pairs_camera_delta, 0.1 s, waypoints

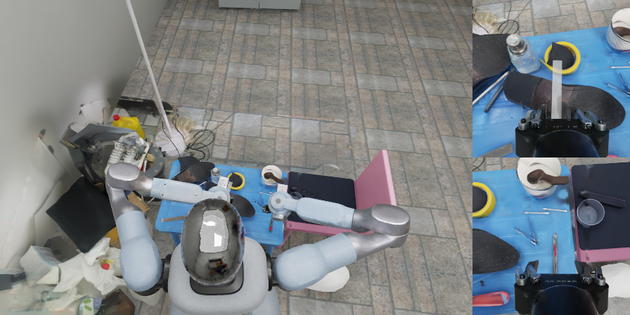R 180 261 1311, 4 31 95, 98 18 -10, 70. L -56 204 1359, 5 17 99, 96 25 -9, 38. Camera 1348, 1 -52 -85

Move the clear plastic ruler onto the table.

R: rotation rx=+0.3 ry=-0.1 rz=+0.4 grip=+1 | L: position x=+0 y=+3 z=+4 rotation rx=+0.3 ry=+0.1 rz=-0.6 grip=-1
